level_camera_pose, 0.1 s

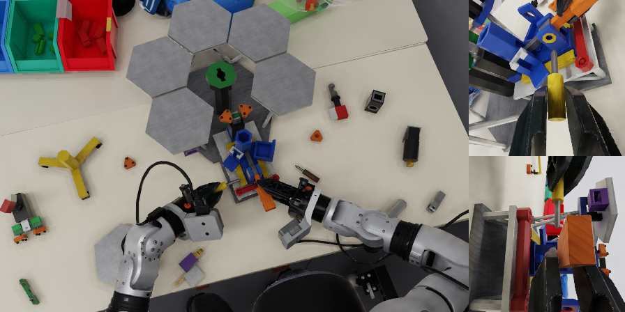R 52 849 220, -91 11 41, -6 -99 13, 10. L -33 850 211, 66 40 63, 26 67 -70, 13. Camera 929, 0 95 31, 100 0 0
R513712305409511541494401513010 L492713303566540563526567430013

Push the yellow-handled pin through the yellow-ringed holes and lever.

R513712305409511541494401513000 L493713304566539565525569433000
